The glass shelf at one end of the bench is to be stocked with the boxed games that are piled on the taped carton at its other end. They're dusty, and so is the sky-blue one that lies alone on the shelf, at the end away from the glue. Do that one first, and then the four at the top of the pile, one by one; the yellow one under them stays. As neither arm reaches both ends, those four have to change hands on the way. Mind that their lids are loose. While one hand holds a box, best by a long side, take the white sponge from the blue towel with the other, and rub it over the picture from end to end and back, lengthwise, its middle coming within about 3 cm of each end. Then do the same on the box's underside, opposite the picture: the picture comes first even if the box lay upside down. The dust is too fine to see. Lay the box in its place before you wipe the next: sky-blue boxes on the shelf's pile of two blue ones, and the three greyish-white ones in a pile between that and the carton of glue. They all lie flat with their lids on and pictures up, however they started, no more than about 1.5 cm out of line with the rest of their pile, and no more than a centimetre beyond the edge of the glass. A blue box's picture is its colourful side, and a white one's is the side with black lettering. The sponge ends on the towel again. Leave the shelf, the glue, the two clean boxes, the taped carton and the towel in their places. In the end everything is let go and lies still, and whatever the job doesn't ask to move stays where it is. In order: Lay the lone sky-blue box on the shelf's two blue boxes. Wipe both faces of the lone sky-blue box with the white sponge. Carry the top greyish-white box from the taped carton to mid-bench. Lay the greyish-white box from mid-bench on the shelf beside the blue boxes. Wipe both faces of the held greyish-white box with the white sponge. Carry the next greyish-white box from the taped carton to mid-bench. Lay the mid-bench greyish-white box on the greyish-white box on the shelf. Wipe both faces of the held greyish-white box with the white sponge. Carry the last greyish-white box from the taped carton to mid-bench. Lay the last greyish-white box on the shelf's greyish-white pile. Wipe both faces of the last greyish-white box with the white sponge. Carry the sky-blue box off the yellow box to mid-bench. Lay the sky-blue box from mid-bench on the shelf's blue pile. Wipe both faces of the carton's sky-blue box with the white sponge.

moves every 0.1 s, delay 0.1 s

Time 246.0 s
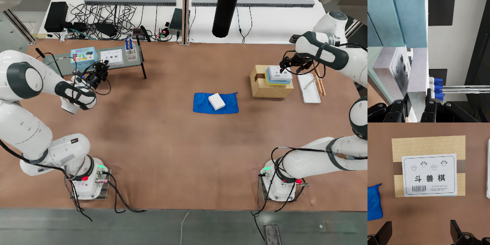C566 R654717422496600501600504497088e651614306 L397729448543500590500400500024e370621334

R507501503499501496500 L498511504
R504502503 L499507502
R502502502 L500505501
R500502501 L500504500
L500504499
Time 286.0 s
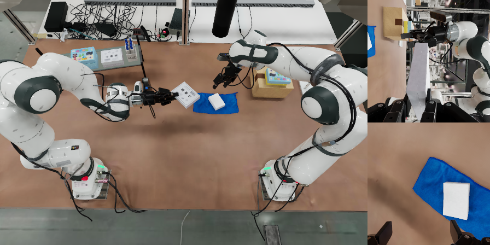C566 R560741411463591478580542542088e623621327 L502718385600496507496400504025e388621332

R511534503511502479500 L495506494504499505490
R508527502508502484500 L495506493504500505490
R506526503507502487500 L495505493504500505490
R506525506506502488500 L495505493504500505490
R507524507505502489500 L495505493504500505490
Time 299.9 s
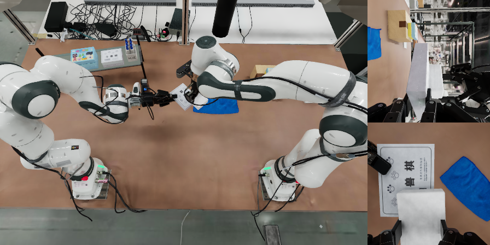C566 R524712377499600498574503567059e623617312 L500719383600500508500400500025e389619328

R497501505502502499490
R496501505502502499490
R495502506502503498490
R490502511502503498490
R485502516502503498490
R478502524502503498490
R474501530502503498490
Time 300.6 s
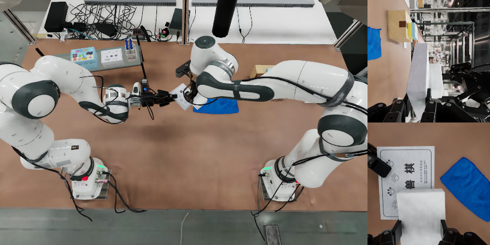C566 R523712378498600498574502567059e621617313 L500719383600500508500400500025e389619328

R472502535502503498490
R472502538501502498490
R472502538500502498490
R472502537
R472502536
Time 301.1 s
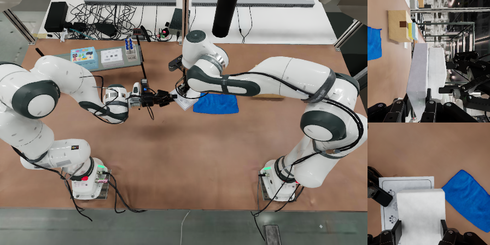C566 R515712388498600501576501565059e612621318 L500719383600500508500400500025e389619328

R472502535
R475502530
R478502526
R485502517
R491501510
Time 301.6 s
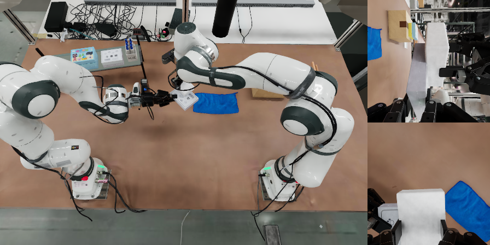C566 R507712398498600501576501565059e604627324 L500719383600500508500400500025e389619328

R501501499
R509501491
R517501483
R524500475
R530500469
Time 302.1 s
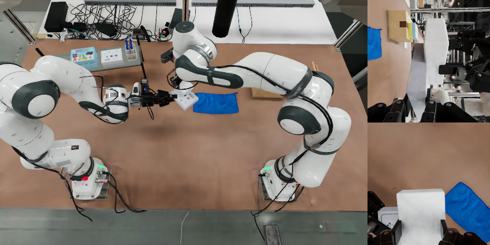C566 R507712398499600500576501565059e603628324 L500719383600500508500400500025e389619328

R533500465
R533500464
R531500467
R527501473
R524502478502501498490
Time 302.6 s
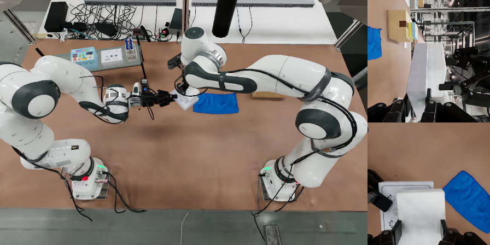C566 R515712388498600498575503566059e612622319 L500719383600500508500400500025e389619328

R520502483502502498490
R518501487502502498490
R516501489502502498490
R515501490502502498490
R512501492502502497490
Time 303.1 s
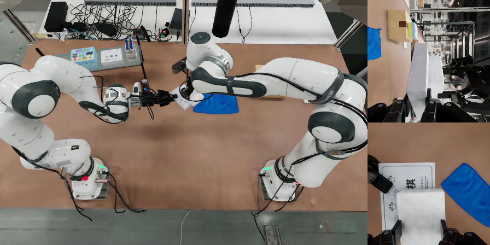C566 R520712382498600498575503566059e618619315 L500719383600500508500400500025e389619328

R512501492503502497490
R512501492503502497490
R512500492502502498490
R511500494502501498490
R510500496502501498490
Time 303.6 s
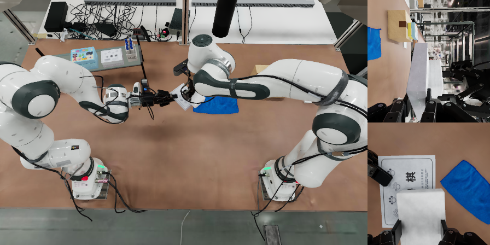C566 R521712380498600498575503566059e619618314 L500719383600500508500400500025e389619328

R508500497502501498490
R507500498502502498490
R506500499502502498490
R506500499502502498490
R506500499502502498490
R506500499502502498490
R506500499502501498490
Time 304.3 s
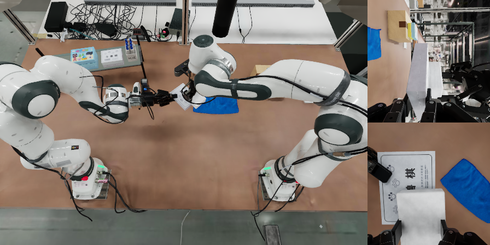C566 R522712379498600498575503566059e620617313 L500719383600500508500400500025e389619328

R505500499
R504500499
R504500500
R503500501
R503500501
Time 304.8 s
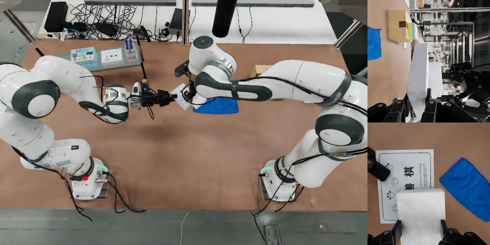C566 R523712379499600499576501566059e621617313 L500719383600500508500400500025e389619328

R503500501
R503500501
R503500501
R502499501
R502500501
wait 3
R501485501
R501470500
R501465500
R498455499500503500490
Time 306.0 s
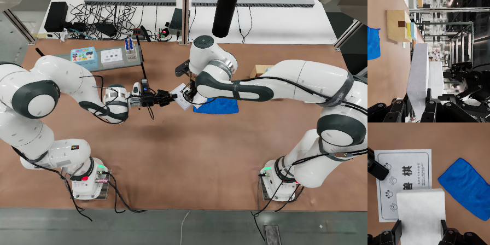C566 R524710379500600500576500565059e622617312 L500719383600499508499400500025e389619328

R496450499500505500490
R494451499500506500490
R491454498500511500490 L500502500489500500490
R489459497500516499490 L500502500477500499490
R487469496499519499490 L500502500456500497490
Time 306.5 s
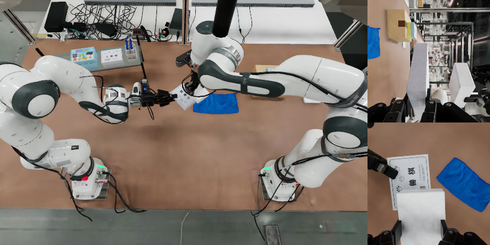C566 R524694378499600500581501558059e624616311 L500719383600499508499400504025e389619328

R486477495499520499490 L500502500440500496490
R485487496499521499490 L500502500430500495490
R484493496499521499490 L500502500425500494490
R483497497499521499490 L500503500424501494490
R482498497499521499490 L500503500423501494490
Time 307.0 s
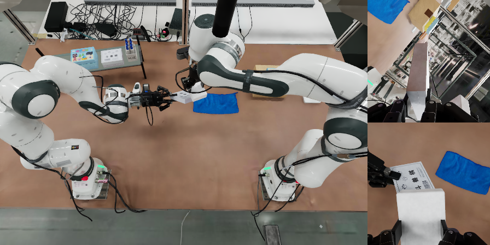C566 R521688375499600500594501534059e624616310 L500718383600499508493431572025e389619328

R482499498499521499490 L500504500422501494490
R481498498499521499490 L500505499422501494490
R481498497499521498490 L500505499422501494490
R481497497499521498490 L500506498422501494490
R482497497499521499490 L500506498422502494490
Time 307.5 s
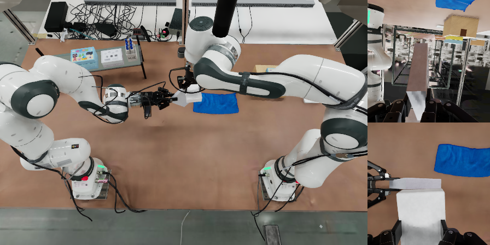C566 R518688372499600500600501506059e622617311 L500718383600498509492522597025e388619328

R482497498499521499490 L501506498422502494490
R482500498499521499490 L501506499422501494490
R482503497499521499490 L501506499421501494490
R482514497499521499490 L501507499434501495490
R482524496500521499490 L501506499446501496490
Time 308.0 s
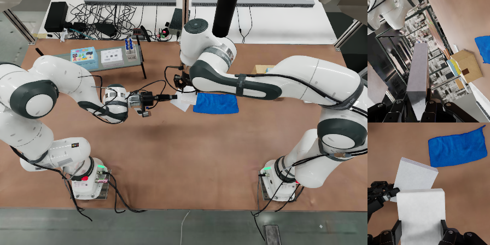C566 R515688370499600500598501478059e620617311 L500718383600499508498593537025e388619328

R481535497500520499490 L501506499466501498490
R482541498500518500490 L501506499480501499490
R485538499500515500490 L501506499489501500490
R488533500500511500490 L501506499493500500490
R490526501500508500490 L501506499495501500490
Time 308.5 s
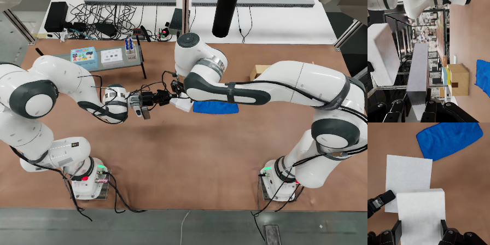C566 R511701368500600500589500455059e616619312 L500718383600499508501600504025e388619328

R491521501500506500490 L501506500496501500490
R491517501500505501490 L502505500496501500490e500502506
R491514501500504501490 L502505500496501500490e500502505
R492512502 L502504500496501500490
R492511502 L503502498496501500490
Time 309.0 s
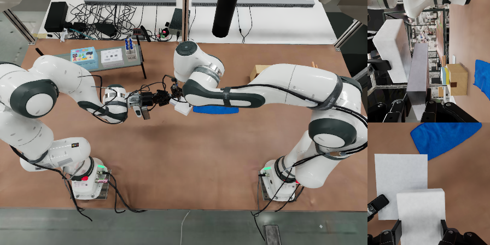C566 R510708367500600500586500448059e615619313 L499719383600500509500600503025e388619328

R492511502 L503501498496501500490
R492510502 L503501499497501500490
R492509502 L503501499497501500490
R492509502 L503501499497501500490
R491507502 L503501499497501500490
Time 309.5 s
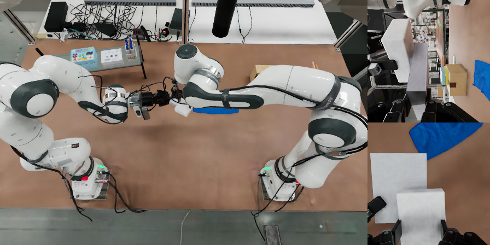C566 R510711367500600500585500448059e615619313 L499719383600500509500600503025e388619328

R491505502 L503501499497501500490
R491503503 L503501499497501500490
R491502503 L503501499497501500490
R492502503 L502501500
R492502503 L502500501
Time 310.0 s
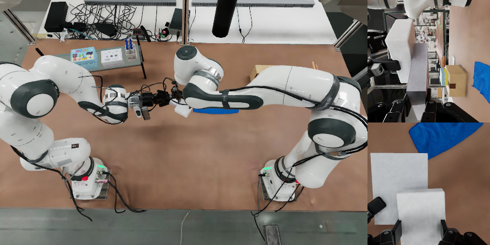C566 R510712367500600500585500448059e615619313 L500719382600500508500600501025e388619328

R492502503 L501500501
R492502503 L501500502
R492502503 L501500502
R492502503 L502500501
R493501502 L502500501
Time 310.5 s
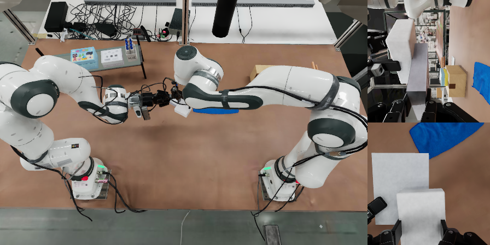C566 R510712367500600500585500448059e614619313 L500719382600500508500600500025e388619328

R494500502 L502500501
R495499502 L502500501
R495500502 L502500501
R495500501 L502500501
R496500501 L502500501
R497500501 L502500501
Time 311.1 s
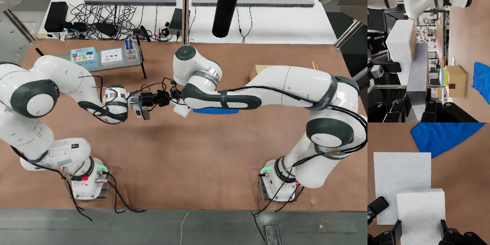C566 R509712368500600501585501448059e614620313 L500719382600500508500600500025e388619328

R497500501 L502500501
R497500501 L502500501
R498500501
hold
hold
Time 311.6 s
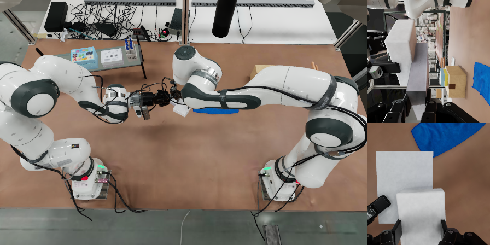C566 R508712368500600501585501448059e613620313 L500719383600500508500600500025e388619328

hold
hold
hold
hold
hold
hold
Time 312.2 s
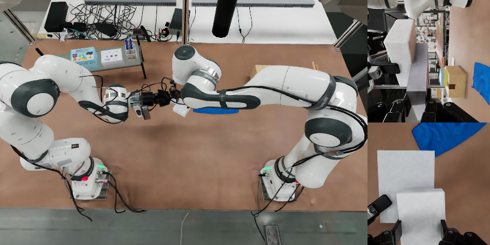C566 R508712368499600501585501448059e613620314 L500719383600500508500600500025e388619329

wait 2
R501501499
R501501500499502499490
R503502505499503500490
R506503510499504500490
R512503518
R517503524
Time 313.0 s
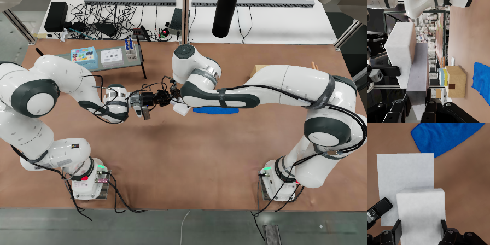C566 R509712370500600501584500446059e613620314 L500719383600500508500600500025e388619329

R520503528
R522503530
R524503531
R524503531
R524503529
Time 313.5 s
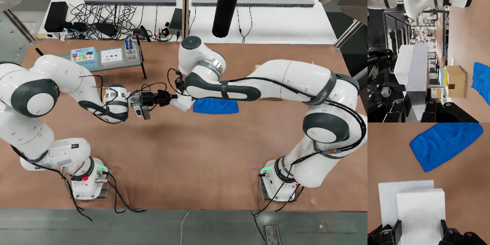C566 R515712380500600501582500443059e614620316 L500719383600500508500600500025e388619329

R524503528
R521503524
R518503520
R512503510
R506503502
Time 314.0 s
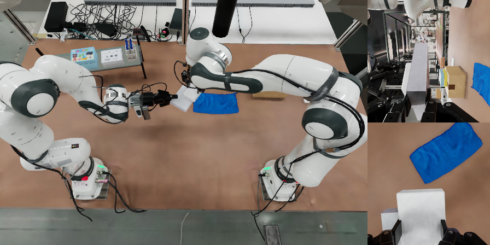C566 R522712390500600501582500443059e615620318 L500719382600500508500600500025e388619329

R499503491
R494503483500497500490
R489502474
R484502466
R482502462
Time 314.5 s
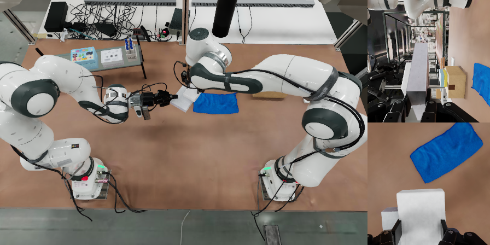C566 R520712388500600500583500444059e615620318 L500719382600500508500600500025e388619329

R483502461
R484502463
R487502466 L499499501
R491502473 L499499502
R493502478 L499499502
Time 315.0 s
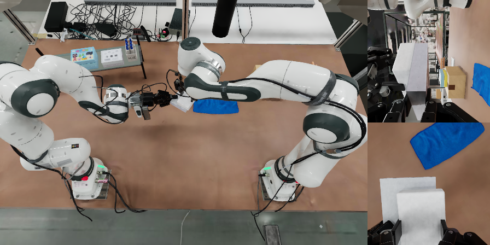C566 R512712376500600500583500445059e614620316 L500719382600500507500600500025e388619329

R495502481 L499499502
R496502483 L499499502
R496502485 L499499502
R497502486 L499499502
R498502489 L499499502
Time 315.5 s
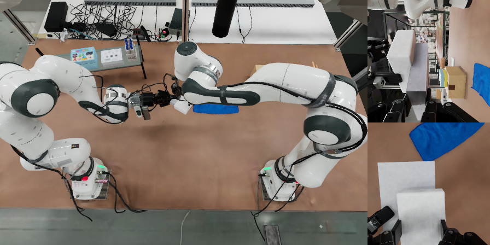C566 R510712371499600500583500444059e613620315 L500719382600500507500600500025e388619329

R498502489
R497503489
R497503489
R498503491
R499503493
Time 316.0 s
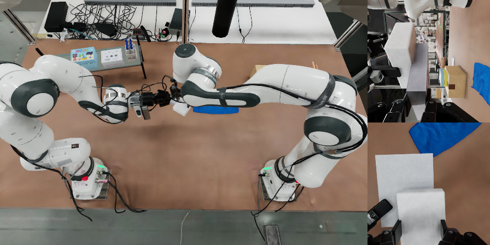C566 R508712369499600499583500444059e613620314 L500719383600500508500600500025e388619329

R500503495
R501503496
R501503496
R502503498
R503503499
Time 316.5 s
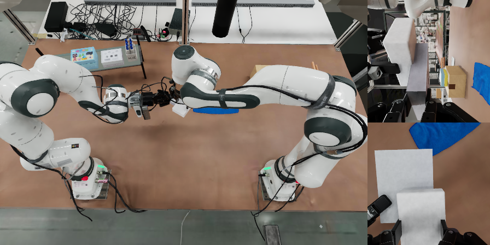C566 R507712368499600500583500445059e613620314 L500719383600500508500600500025e388619329

R503503500
R503503501
R503503501
R503503501
R503503501
R503503501
R503495502
R503487502
R504472503
R505458504
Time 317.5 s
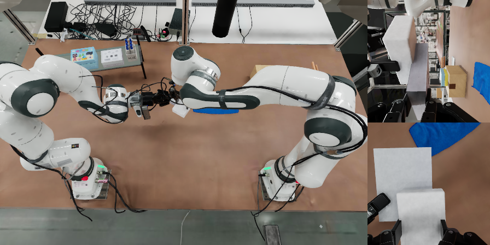C566 R507712367500600500584500445059e613620314 L500719383600499508501600500025e388619329

R506451505500499501490 L500503499
R513449511500497501490 L499506498
R522450517500494501490 L499506498
R524458519500493501490 L499506498
R531469525500491502490 L499506498507500502490
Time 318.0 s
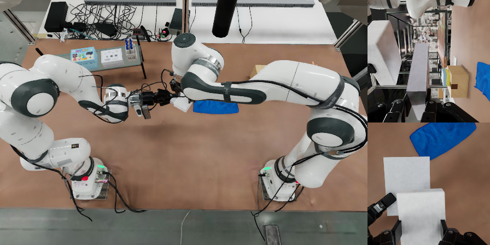C566 R510699369501600500584499446059e615619313 L501718383600498508502600500025e388619329

R536479528500489502490 L499506498515500503490
R540486529500488502490 L499506498521500503490
R544492529500487501490 L499506498531499504490
R546495528500487501490 L499506498539499505490
R547496527500487502490 L499506498545499506490
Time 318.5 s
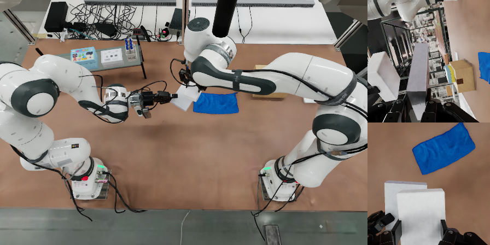C566 R521695380502600500590498456059e619618314 L501718383600498508500597524025e388619329

R535495518500490502490 L499506498533500505490
R534495519501490503490 L499506498534500505490
R534496521501489503490 L499506498538500505490
R538497525501487503490 L499506498545500506490
R531496520501490503490 L499505498534500505490
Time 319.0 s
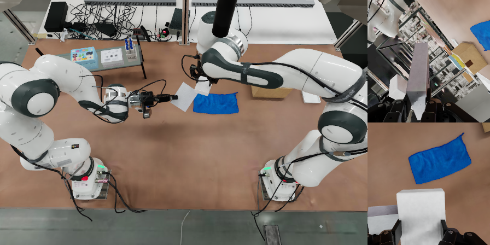C566 R534696389503600499594497466059e624617314 L500718383600498508496573568025e388619329

R533497521501489504490 L499505498535500505490
R534499522502488504490 L499505498539500505490
R538501525502487504490 L499504498545500506490
R541506527501486503490 L500504498549500506490
R541510527501485503490 L500504498550500506490
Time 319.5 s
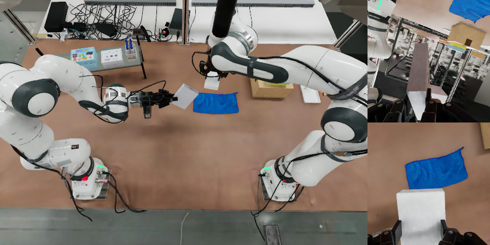C566 R545699398502600499597497477059e627616314 L500718383600499508493529595025e388619329

R539513526501484503490 L500503499550500506490
R534519523502484503490 L500503499550499506490
R530525520502484503490 L499502499551499506490
R527528517502484503490 L499502499550499506490
R522534513501484503490 L499502499550499506490
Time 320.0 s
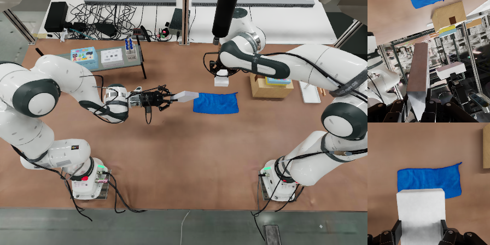C566 R558708408502600499600498494059e629616315 L500719383600499507493465593025e389619329

R517537511501484503490 L499501500551499506490
R513540511501485503490 L499501500551499506490
R508543509501485503490 L499501500550499506490
R504545507501486503490 L499500500550499506490
R502545505501487503490 L499500499550499505490
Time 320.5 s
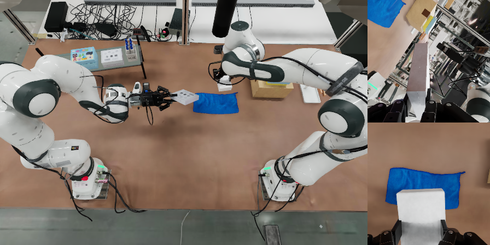C566 R564724410503600499599497512059e628617318 L500719383600499507496415553025e389619329

R500530504500491503490 L499500499536499504490
R500529504500491504490 L499501499527499503490
R499530504500490504490 L499501500523499503490
R498537504500489505490 L499501500523499503490
R498528502500492505490 L499501500517499502490
